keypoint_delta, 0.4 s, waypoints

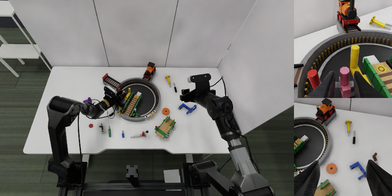R 207 621 403, -17 68 71, 98 2 22, 59. L -124 870 538, 59 34 73, 78 -1 -63, 23. Camera 939, 2 86 51, 100 -3 0

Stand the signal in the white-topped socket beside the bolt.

R500500500496500499504500501 L481468467501515493496507501
